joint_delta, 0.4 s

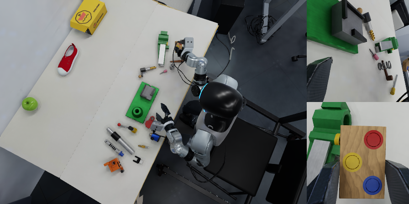R joints -40 7 -51 -38 38 82 -54, 298 -308 91, 61 -53 -59, -77 -57 -28, 40. L joints 11 14 12 -48 -100 51 34, 227 68 110, 77 -56 -31, -3 -51 86, 80. Camera 156 274 1159, 11 -21 -97, -88 -47 0

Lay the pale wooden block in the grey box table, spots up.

R713439655439549353678460
